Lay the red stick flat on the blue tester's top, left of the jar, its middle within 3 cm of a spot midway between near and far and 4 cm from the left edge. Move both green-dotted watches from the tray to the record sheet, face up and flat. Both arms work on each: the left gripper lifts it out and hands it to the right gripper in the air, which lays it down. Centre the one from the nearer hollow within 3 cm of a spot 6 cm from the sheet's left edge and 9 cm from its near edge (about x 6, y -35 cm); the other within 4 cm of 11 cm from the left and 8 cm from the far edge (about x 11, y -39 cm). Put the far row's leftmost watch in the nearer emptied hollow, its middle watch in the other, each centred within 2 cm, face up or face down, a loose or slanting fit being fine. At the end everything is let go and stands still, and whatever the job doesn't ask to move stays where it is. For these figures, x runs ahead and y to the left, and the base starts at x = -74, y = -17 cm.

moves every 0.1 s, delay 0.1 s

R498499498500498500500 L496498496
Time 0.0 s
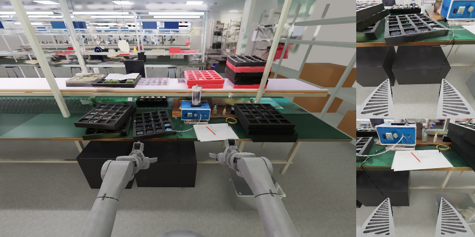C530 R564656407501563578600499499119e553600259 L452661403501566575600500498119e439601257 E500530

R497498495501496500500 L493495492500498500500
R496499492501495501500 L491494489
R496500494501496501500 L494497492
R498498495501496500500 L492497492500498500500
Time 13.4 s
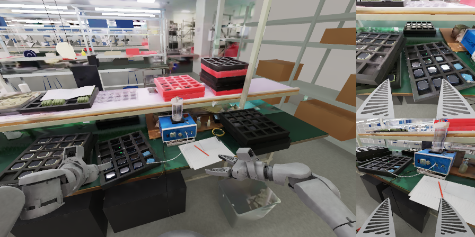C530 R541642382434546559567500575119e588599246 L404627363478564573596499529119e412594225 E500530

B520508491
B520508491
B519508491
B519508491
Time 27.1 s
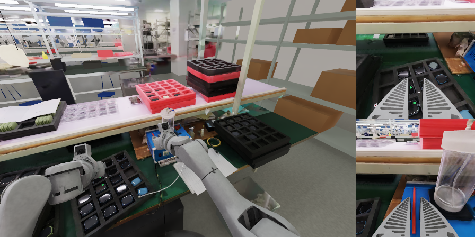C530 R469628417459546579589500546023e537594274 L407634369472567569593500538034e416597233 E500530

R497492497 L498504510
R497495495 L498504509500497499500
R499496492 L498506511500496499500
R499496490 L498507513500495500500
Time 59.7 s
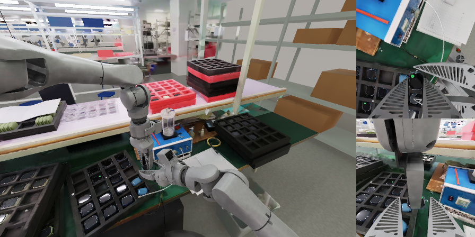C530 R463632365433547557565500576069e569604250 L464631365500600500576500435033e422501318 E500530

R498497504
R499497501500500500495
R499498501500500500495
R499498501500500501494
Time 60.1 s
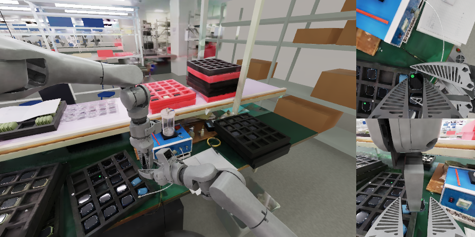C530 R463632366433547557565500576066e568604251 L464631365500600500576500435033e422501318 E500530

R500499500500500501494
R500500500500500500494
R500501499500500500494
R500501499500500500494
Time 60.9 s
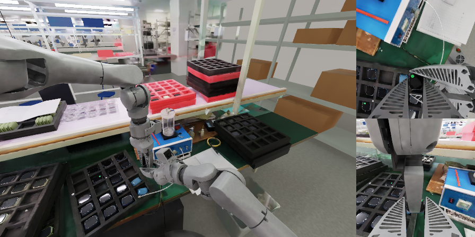C530 R463631366433547557565500576046e568604251 L464631365500600500576500435033e422501318 E500530

R500500500500500500494
R500500500500500500495
R500500500500500500495
R500500500500500500507
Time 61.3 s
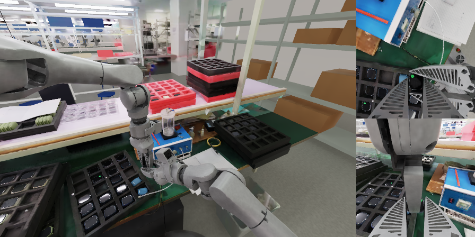C530 R463631366433547557565500576045e568604251 L464631365500600500576500435033e422501318 E500530

hold
hold
hold
L499501500500500500514
L499501500500500500513
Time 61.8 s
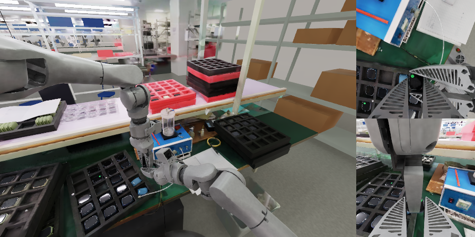C530 R463631366433547557565500576045e568604251 L464631365500600500576500435038e422501318 E500530

L500501500500500500508
L500501500
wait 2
L500491500
L499481500
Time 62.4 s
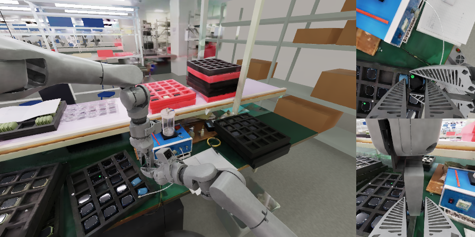C530 R463631366433547557565500576045e568604251 L465630365500600500576500435045e422500318 E500530

L494479500
L490484501499501500500e503480495
R509502495 L481494500499502500500e499484494
R520503490 L475497505501503501500
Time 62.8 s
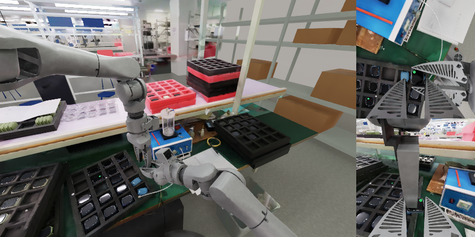C530 R464632366433547557565500576045e570604250 L460625365500600499575500434045e420497316 E500530

R530503487500501500500 L465504503500503500500
R535504486499502501500 L457508500499503500500
R539505495499504500500 L449513497498503499500e476500487
R541506503500506500500 L446513498499504499500e479497486
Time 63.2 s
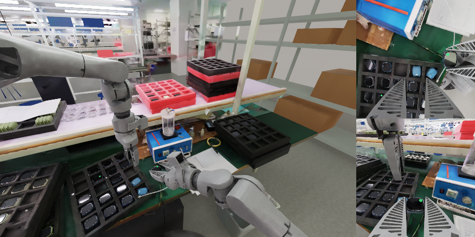C530 R478633362435547560568500574045e577603242 L442629366499600499571500430045e413496312 E500530

R546505511500509500500 L448508505501504499500
R551505514499510500500 L448508505500504499500
R552505516500510501500 L447510504500504499500
R552505516500511501500 L447509505501504499500
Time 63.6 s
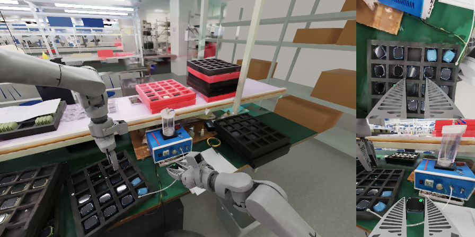C530 R499634369444546568577500564045e582602236 L420633368499600499566500425045e406497307 E500530

R550508514499511500500 L450510505501504499500
R547507514499509500500 L453511506500503499500
R536513513500507501500 L464516505500502499500
R527520511500506501500e496500492 L474522502e493518501
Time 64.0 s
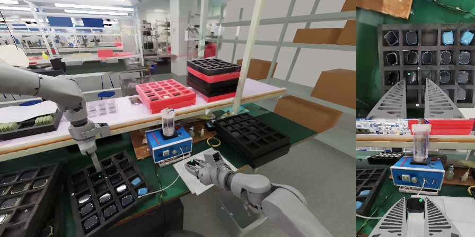C530 R518637375453547575585500553045e583601231 L401638371499600500562500421045e402501305 E500530

R517530508500504500500 L486528499e495521503
R509535507 L494533496
R501537504 L497530496
R499534505 L499523498
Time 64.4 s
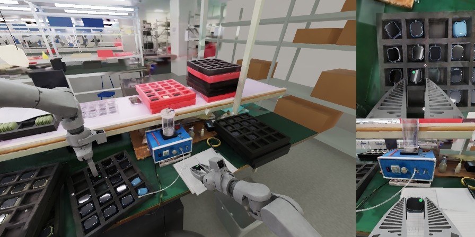C530 R523651376456547576587500550045e581601230 L397649371499600500561500421045e401507307 E500530

R498524506 L500518499
R498517505 L500517500
R498510504 L501510500
R498507503 L501504500
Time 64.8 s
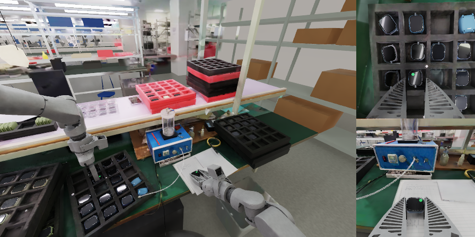C530 R523660377456547577587500549045e580602231 L397654370499600500561500421045e402511309 E500530

R498505503
R498505503
R498502503
R499502501
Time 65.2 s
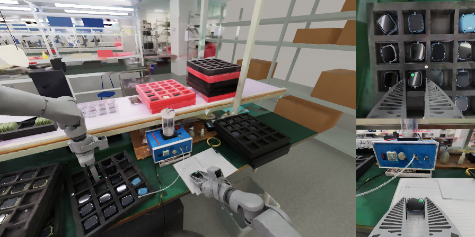C530 R522662378456546577587500549045e579602231 L398655370500600500562500421045e402512309 E500530

R499502500
hold
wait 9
R499502500499500500517
R499502500499500500517
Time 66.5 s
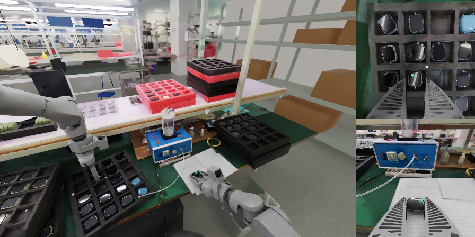C530 R522663378456547577587500549051e579602231 L398655370500600500562500421045e402512309 E500530

R499500501500500500511
R499499502
R499499501
hold
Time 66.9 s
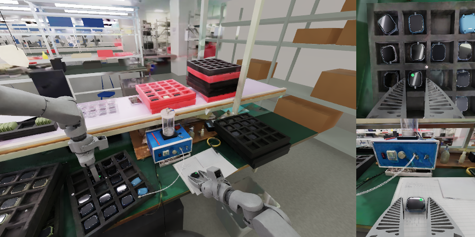C530 R522663378456547577587500549061e579602231 L398655370500600500562500421045e402512309 E500530

hold
R501490498
R503481496
R507478492
R507477489
R508471485
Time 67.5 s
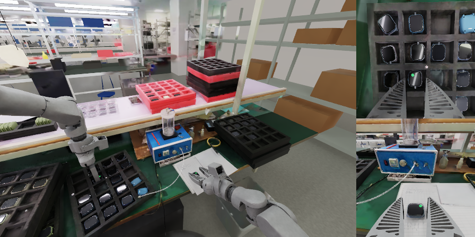C530 R523653376456546577587500550061e581601229 L398655370500600500562500421045e402512309 E500530

R510465483
R505464481
R500466481499499500500
R489474482499497500509
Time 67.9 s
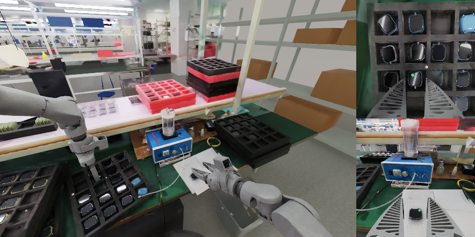C530 R525637371456546577587500550061e585599225 L398655370500600500562500421045e402512309 E500530

R481480484499495499509
R469485484499493500506
R459487486499492500500
R452488486500490500500
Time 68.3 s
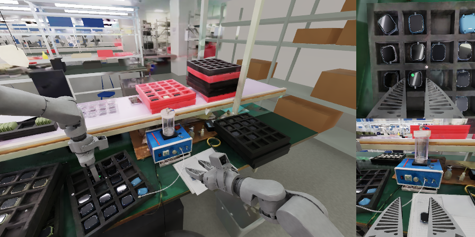C530 R512631364449547572582500557069e585599226 L398655370500600500562500421045e402512309 E500530

R450486488500490500500
R450486488500490500500
R450485490501490500500
R456486491501491499500
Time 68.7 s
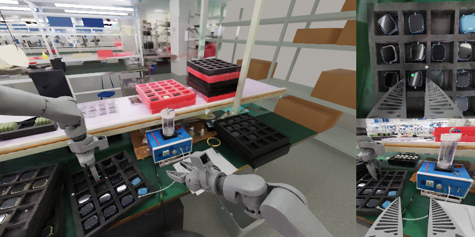C530 R491626358439547563572501569069e583601234 L398655370500600500562500421045e402512309 E500530

R461487492501492499500
R469489495501494500500e486504516
R475491497501496500500e487504513
R486497498
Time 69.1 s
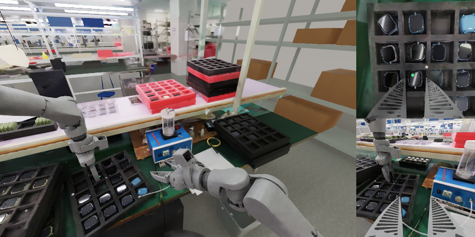C530 R477622355433547558565500576069e579603240 L398655370500600500562500421045e402512309 E500530

R497499501
hold
hold
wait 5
L500504501500500500491
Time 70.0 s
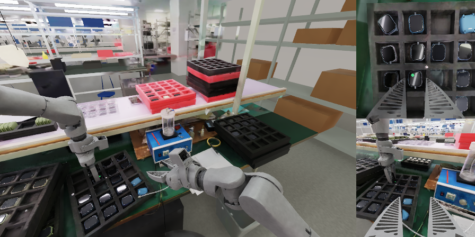C530 R476621355433547558565500576069e578603242 L398655370500600500562500421045e402512309 E500530

L500507502500499500491
L501508501500499500495
L501508500
L501507500
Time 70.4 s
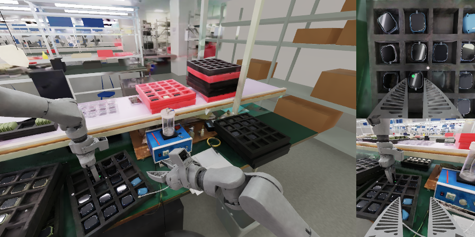C530 R476622355433547558565500576069e578603242 L397658371499600500563500422036e403513310 E500530

L501506501
L501504501
L501504501
L501502501
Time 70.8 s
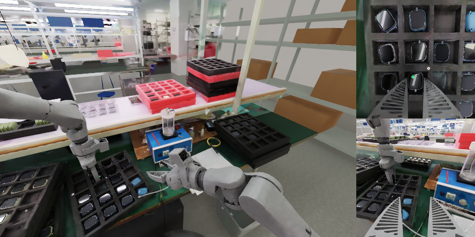C530 R476622355433547558565500576069e578603242 L397659371499600500563500422036e404515310 E500530

hold
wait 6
L500501500500500500495
L500501500500500500495
L500501500500500500495
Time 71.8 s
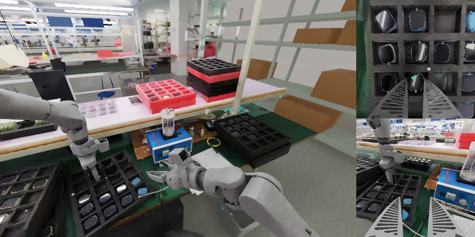C530 R476622355433547558565500576069e578603242 L397659371499600500563500422035e404515310 E500530

L500501500500500500507
L500501499
hold
hold
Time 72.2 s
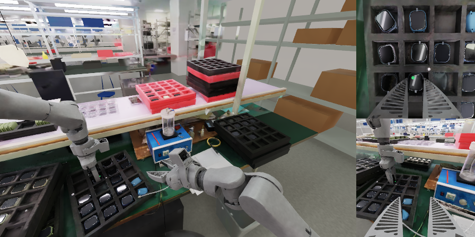C530 R476622355433547558565500576069e578603242 L397660371499600500563500422035e404515310 E500530

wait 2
L500499500
L500498500
L500496499
L500495499
L499491499
L498487498
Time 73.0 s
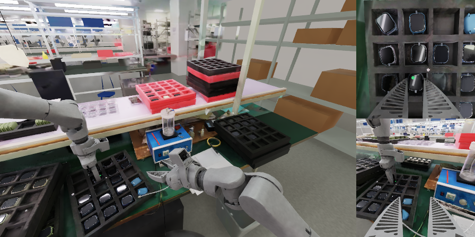C530 R476622355433547558565500576069e578603242 L398658371500600500562500422035e403514310 E500530

L498484499
L497483500
L497489500
L497495499
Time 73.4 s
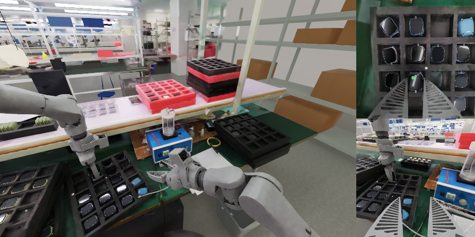C530 R476622355433547558565500576069e578603242 L398652371500600500562500422035e402510308 E500530

L497499498
L497499498
L497499499
L497499499
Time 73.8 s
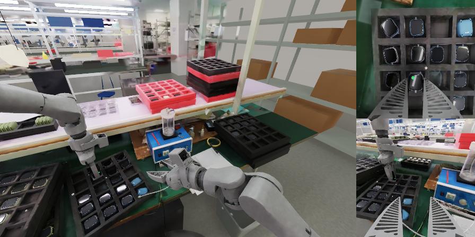C530 R476622355433547558565500576069e578603242 L398652371500600500562500422035e402510308 E500530

L498500499
hold
hold
hold
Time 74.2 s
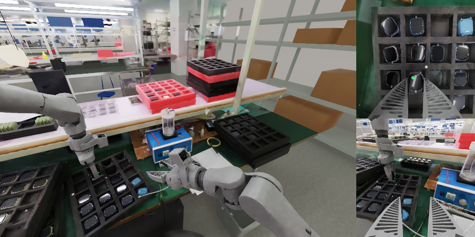C530 R476622355433547558565500576069e578603242 L398652371500600500563500422035e402509308 E500530

hold
L500489500
L501478500
L509474500
L515476499
L526482497
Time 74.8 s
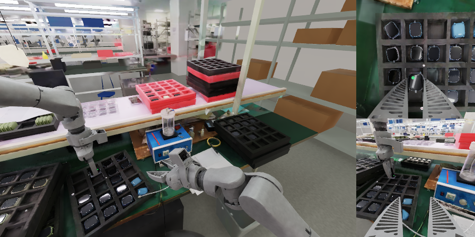C530 R476622355433547558565500576069e578603242 L400643370499600499562500422035e401504306 E500530

L534487496
L544489493
L550489491
L554489490e504499504
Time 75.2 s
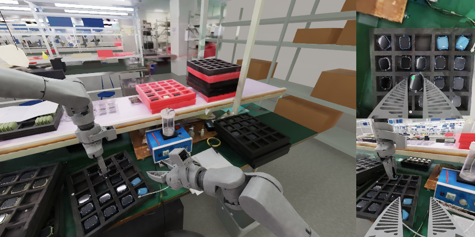C530 R476622355433547558565500576069e578603242 L417638367500600500563500422035e402501306 E500530

L554490489e506501506
L552495483
L552493485
L552493489499499500500
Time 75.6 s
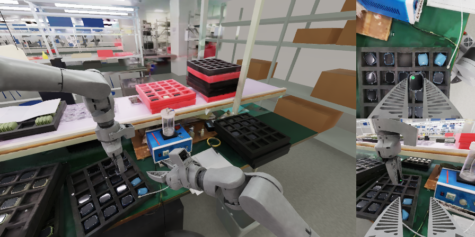C530 R476622355433547558565500576069e578603242 L439633363500600501563500423035e406500309 E500530

L552494493499497500500e529494518
L543498502499493501500e536491520
L539496517502490501500
L531498519502490500500
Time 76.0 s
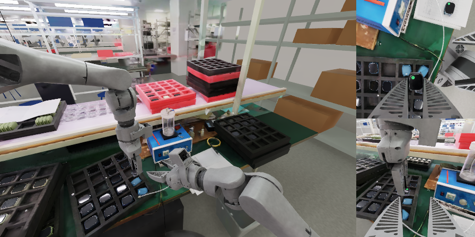C530 R476622355433547558565500576069e578603242 L458631361500600499571499429035e417498315 E500530

L525501515501492500500
L514502509501495500500e521494507
L506502505e512494503
L506497505
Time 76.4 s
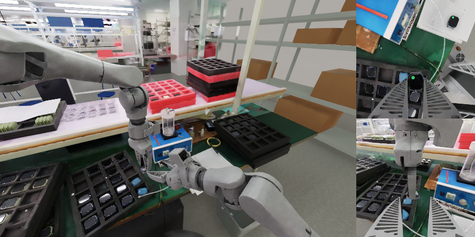C530 R476622355433547558565500576069e578603242 L463632364499600499576500435035e424497318 E500530

L505499501
L503500500
hold
hold
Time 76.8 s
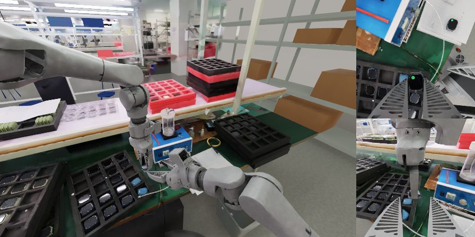C530 R476622355433547558565500576069e577603242 L464631365500600500576500435035e425496318 E500530

hold
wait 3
R493505505
R487509510
R482511517
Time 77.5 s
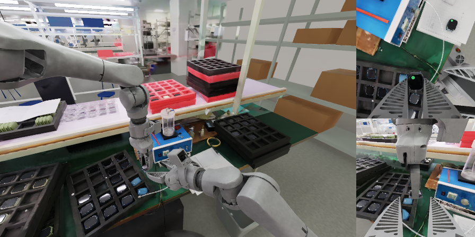C530 R473624356433547557565500576069e576603243 L464631365500600500576500435035e425496318 E500530

R480512520
R483509518
R486506515
R488505512
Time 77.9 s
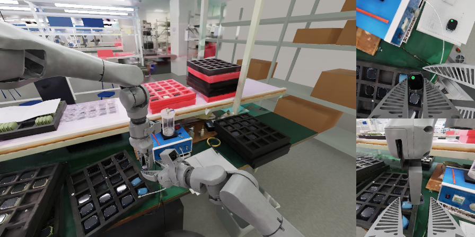C530 R467629362433547557565500576069e571604248 L464631365500600500576500435035e425496318 E500530

R490504510
R491504510
R491504509
R495501506
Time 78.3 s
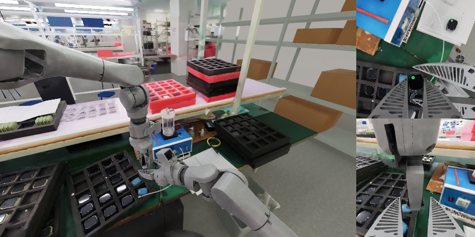C530 R463631365433547557565500576069e568604251 L464631365500600500576500435035e425496318 E500530

R498499503
R499499502500500500495
R500499502500500500495
R500500501500500500494
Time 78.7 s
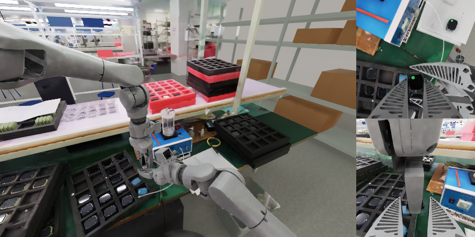C530 R462631366433547558565500576066e568604252 L464631365500600500576500435035e425496318 E500530

R500501500500500500494
R500501500500500500494
R500501500500500500494
R500500500500500500494
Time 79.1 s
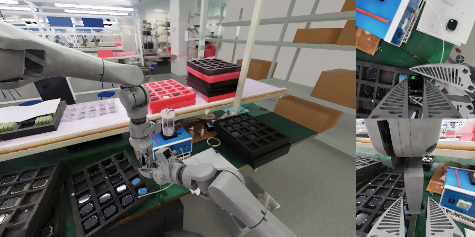C530 R462631366433547558565500576055e567604252 L464631365500600500576500435035e425496318 E500530

R500500500500500500494
R500500500500500500494
R500500500500500500494
R500500500500500500494
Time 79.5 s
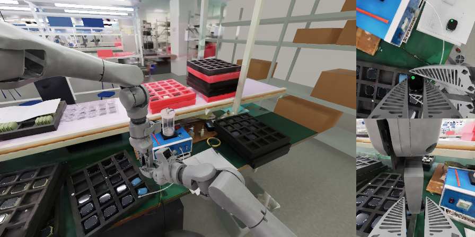C530 R462631366433547558565500576047e567604252 L464631365500600500576500435035e425496318 E500530

R500500500500500500494
R500500500500500500495
R500500500500500500495
R500500500500500500507
